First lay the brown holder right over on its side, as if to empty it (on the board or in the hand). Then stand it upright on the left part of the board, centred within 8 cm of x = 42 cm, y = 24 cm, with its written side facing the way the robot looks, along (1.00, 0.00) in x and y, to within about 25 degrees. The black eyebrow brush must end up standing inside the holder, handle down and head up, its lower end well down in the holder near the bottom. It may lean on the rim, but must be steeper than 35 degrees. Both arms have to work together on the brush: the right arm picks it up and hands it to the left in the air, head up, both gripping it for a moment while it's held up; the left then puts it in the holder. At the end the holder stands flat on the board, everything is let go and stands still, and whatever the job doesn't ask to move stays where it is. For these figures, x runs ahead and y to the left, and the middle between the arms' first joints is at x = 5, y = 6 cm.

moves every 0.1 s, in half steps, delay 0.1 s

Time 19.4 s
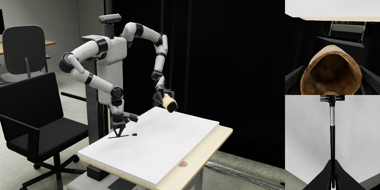C520 R467700626500600501529501404005e408595625 L540672676531550419587519545077e531592782

L524528551560510503490
L522528548559510506490
L524526544558512507490
L521530542558514512490
L519532543558514514490
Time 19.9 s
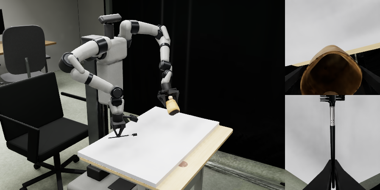C520 R467700626500600501529501404005e408595625 L546680691522587456590498543077e531580777

L517532539555516518490
L513532537557516520490
L512532535555516521490e516522398
L508534533554518524490
L511538534553518522490
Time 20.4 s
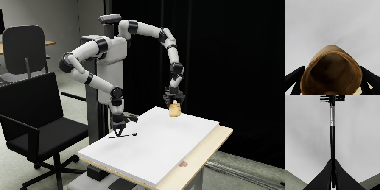C520 R467700626500600501529501404005e408595625 L552688704504600505596494529077e536582758

L508546538553516522490
L493556522533510517490
L486560504513504508490
L488550501503502505490
L496538505
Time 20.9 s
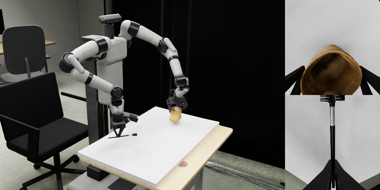C520 R467700626500600501529501404005e408595625 L554698709495594533598499520077e535594740

L495524503
L496518501
L497512502
L495508503
L495504503
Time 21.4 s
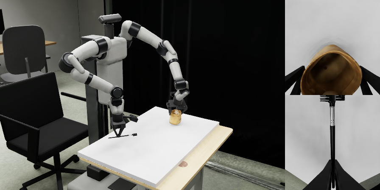C520 R467700626500600501529501404005e408595625 L555702709494594533598499520077e535598738

L497504502
L498504504
L495506503
L497504502
L499504503
hold
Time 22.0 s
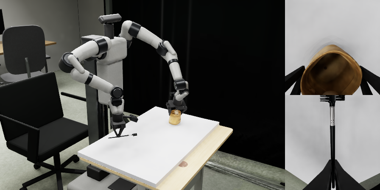C520 R467700626500600501529501404005e408595625 L554702709494594534598499519077e535598738

hold
hold
L498500501500500500514
L498502501500500500514
L498500501501500502513
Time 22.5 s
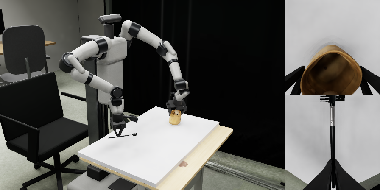C520 R467700626500600501529501404005e408595625 L554702710494594534598499519081e535598738

hold
hold
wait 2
L501488494
L503478491
L504450481
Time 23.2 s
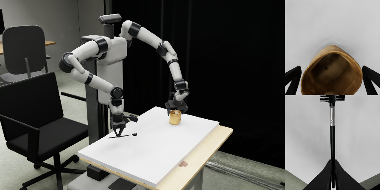C520 R467700626500600501529501404005e408595625 L554702710493594534598500520088e535598738

L508426473
L504412466497490502460
L503410469497478507460
L494440480496464512463
L491468497497452517484
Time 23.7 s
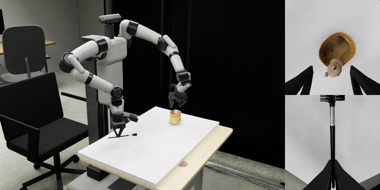C520 R467700626500600501529501404005e408595625 L553685702486594531596505529047e534590737

L490484507498448518500
L488486508498448518500
L488486503496448519500
L491482501495448518500
R506498506504498495496 L496480501497446517500
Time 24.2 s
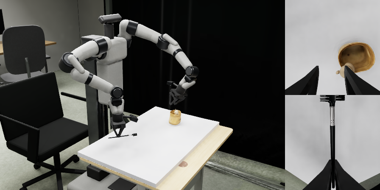C520 R467700626500600501529501404005e408594625 L547681701457589515570523567037e534588737

R513496513509496492496 L494480499497444517500
R531490528520492479496 L495478496495444518500
R544486540529488468496 L496478498495442518500
R548484547534486461496 L497478499495440518500
R552484552535484459496 L494476499495442518500
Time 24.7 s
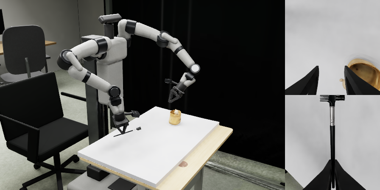C520 R475697633517597519535512407005e406591626 L543676700441579485523535591037e534584743

R552486557538484460496 L491476497494442521500
R554486555539484457496 L492476498494440521500
R554486555539486457496 L492480503494440521500e497474589
R557486563539486457496 L491478501494440521500e492478597
R565482572538484456496 L494476502496438522500
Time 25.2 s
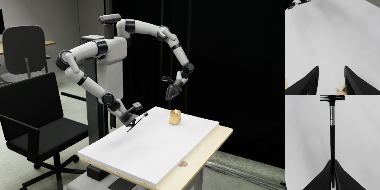C520 R490692647546572552556523420005e405594626 L539671697444566450468539586037e533578758

R571480580539484454496 L490482507496440522500
R574478583539484454496 L493476500494440521500e477484578
R578476588538484453496e538608513 L495474496494440521500e473488583
R582470594537482451496e547614524 L496476501493438522500
R587466598535482452496 L490486507494438523500
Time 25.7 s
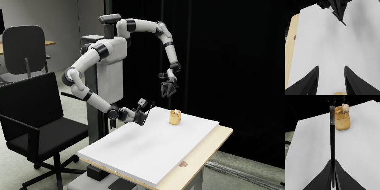C520 R509685666557529577576519437005e411616628 L535666696466554423423531556037e528573777

R591464600531482453496 L488484503494440523500
R589466597528482455496 L493480500494438523500e472504559
R574470585522484464496 L493482500496446519500e476512557
R562472571517488472496 L494488506495452518500
R541480547511492481496 L498496508499466513500
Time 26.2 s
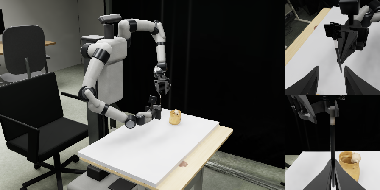C520 R529677687547490588588503453005e426642639 L531662695498545411402515510037e523573788

R527488530508496487496 L499496506498478508500
R510496515503498493496 L502496503499488503500e492508517
R503502505 L501502504e494508516
L503502505
L501502504
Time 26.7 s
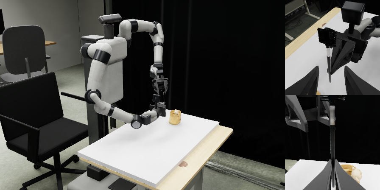C520 R534675692543483589590499456005e432647644 L531661695508545411401510496037e522575791

hold
hold
hold
hold
hold
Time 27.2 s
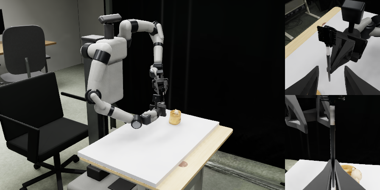C520 R534675693543483589590498456005e432647645 L531662696509545411401510495037e522575791

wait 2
L501502494
L501506487
L504512473
L502514460
L503518462
L501518466e519532485
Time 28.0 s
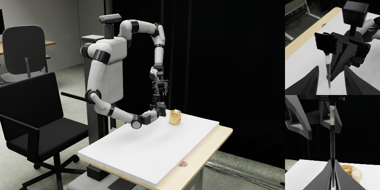C520 R534675693543483589590498456005e432647645 L531663691509545411401510495037e525578789

L502514474e511528495
L498510487
L494506494499502503463
L497500495498502501463
L497498495498502501478
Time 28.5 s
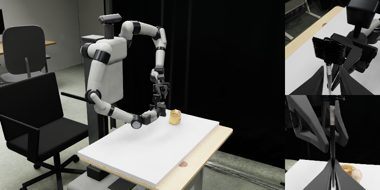C520 R534675693543483589590498456005e432647645 L533666687510546412401510494014e527582787

L497500495
L497500495
L495500496
L495500496
L496500498
L496500498
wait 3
R498500501500500500524
R500500500502500499524
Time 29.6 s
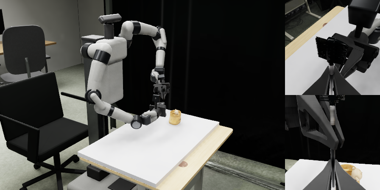C520 R534675693543483589590498456007e432647645 L533666687510546412401510494005e527583787

R499500498500500500518
L507498503
L508498504
L507498503
L506498501
R494502487
R489506476
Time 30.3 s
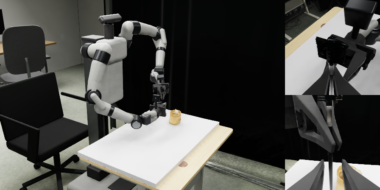C520 R534675693543483589590498456027e432647645 L532666686508545411401509496005e527583787

R472508447 L510500508500502500496
R457512421 L517498515498506501496
R448518412 L538494532493514504496
R449516421 L561494548493520507496
R463510448 L574496561493522507496
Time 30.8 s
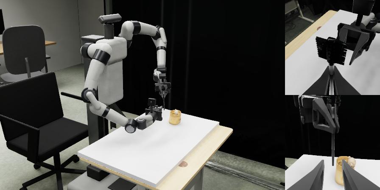C520 R526676678542482589590497456027e428644641 L535665689498542409400506505005e526582789

R477508465 L568496563492524510496
R487504484 L557500556494520509496
R494504492 L548502547496516508496
R497504495 L528502532497512507496
R498502497 L519504521498506504496
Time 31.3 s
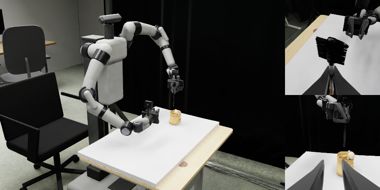C520 R522677672542483589590497456027e425643640 L550663702479536409403500523005e525582792

L508502512e500510507
L503502505
L500506507
L493508504
L495506503
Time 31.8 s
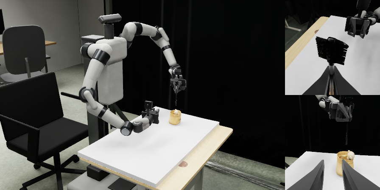C520 R522677672543483589590497456027e425643640 L553662703478534409403501524005e525583792

L497504502
hold
hold
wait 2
L501514502498500501496
L501528502
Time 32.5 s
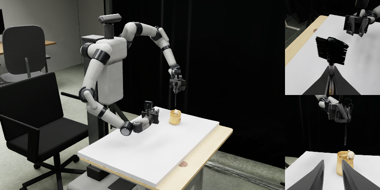C520 R522677672543483589590497456027e425643640 L552663704477534409403499524005e525585792

L502558506491500501496
L502574503485500503496
L497584514477500508496
L496578519466502511496
L500566522469500511496
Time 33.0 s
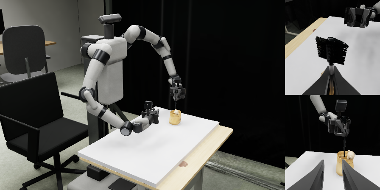C520 R522677672543483589590497456027e425643640 L554677707475521405403501525005e528600788

L494558516475498509496
L494536506483498507496
L500522500489498505496
L502506499494500502496
L508498497
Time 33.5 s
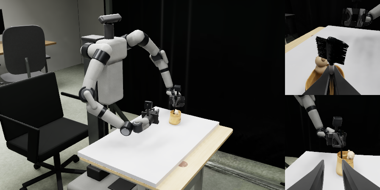C520 R522677672543483589590497456027e425643640 L553688711474505404403498526005e526620785

L505496497
L507496496
L507496496
L507496496
L505496497
L503498498
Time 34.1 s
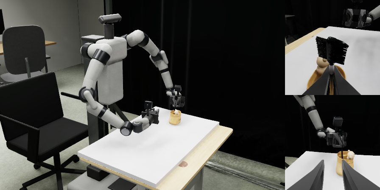C520 R522677672543483589590497456027e425643640 L553688711474504403403499526005e526620785

hold
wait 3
L500498500500500500532
L500500500500498500532
L500500500500500500523
L500500500500500500505
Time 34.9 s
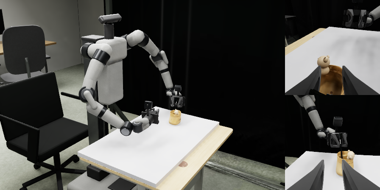C520 R522677672543483589590497456027e425643640 L553688711475504403403499525033e526621785

hold
hold
hold
L501496512500500500527
L506490523500500500527
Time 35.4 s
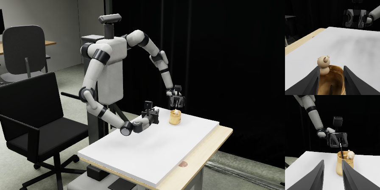C520 R522677672543483589590497456027e425643640 L553688711475504403403499525041e526620785

L514478550500500500515
L518470574
L520470583
L516474578
L509480554
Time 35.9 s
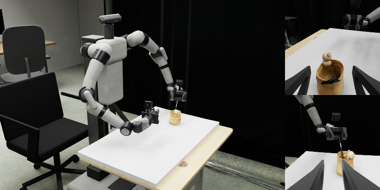C520 R522677672543483589590497456027e425643640 L558681724475503403403499525061e525615791

L506488534
L501496516
L499500506
L498500504
L498500504
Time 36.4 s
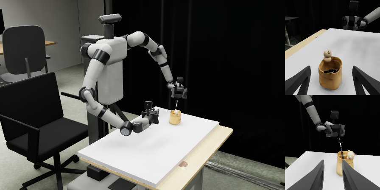C520 R522677672543483589590497456027e425643640 L559679730475503403403499525061e524613794

hold
hold
hold
hold
hold
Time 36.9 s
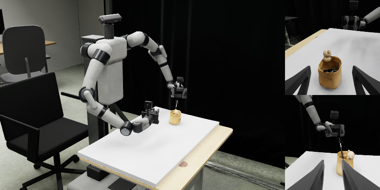C520 R522677672543483589590497456027e425643640 L559679730475503403403499525061e524613794

hold
hold
hold
hold
hold
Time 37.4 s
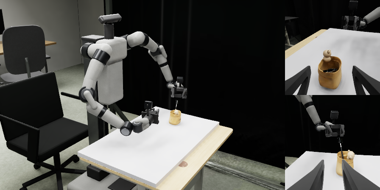C520 R522677672543483589590497456027e425643640 L559679730475503403403499525061e524613794

done
